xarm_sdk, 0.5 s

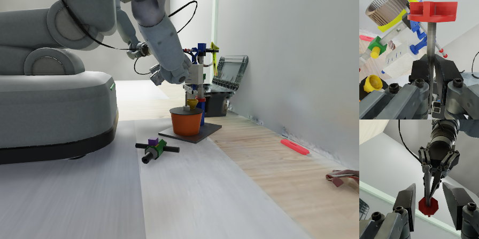R 269 129 327, 5 99 13, -63 -7 77, 31. L 308 204 368, 52 -86 -3, -51 -34 79, 8. Camera 107 -903 331, 21 94 -27, 98 -22 0
right.set_servo_cartesian([269.1, 129.4, 327.1, 80.7, 38.4, 171.4])
right.set_gripper_position(263)
left.set_servo_cartesian([308.4, 203.8, 368.1, 92.1, -37.5, 29.9])
left.set_gripper_position(65)

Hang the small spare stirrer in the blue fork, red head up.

right.set_servo_cartesian([258.3, 37.6, 301.3, 72.9, 13.5, 160.2])
right.set_gripper_position(316)
left.set_servo_cartesian([323.3, 190.0, 355.3, 95.1, -57.3, 33.0])
left.set_gripper_position(0)
